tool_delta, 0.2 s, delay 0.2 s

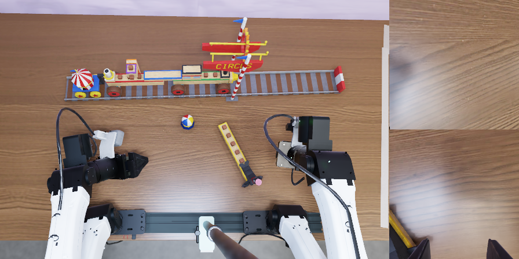R 285 759 155, 6 95 30, 99 -2 -12, 31. L -157 800 136, 58 74 34, 80 -59 -8, 81. Camera 912, 2 96 28, 100 -2 0

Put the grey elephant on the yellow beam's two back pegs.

R518518489501515506499 L507450464513490466501
